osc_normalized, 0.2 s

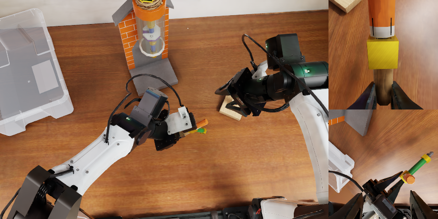R 297 -151 248, 23 55 -80, -61 -56 -56, 46. L 251 -40 106, 5 -65 -76, -99 -16 7, 15. Camera 23 29 893, 37 -3 -93, -8 -100 0

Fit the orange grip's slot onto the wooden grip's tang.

[0.000, 0.000, 0.000, 0.000, 0.000, 0.000, 0.06, 0.021, 0.018, 0.045, -0.081, -0.046, 0.210, 1.00]
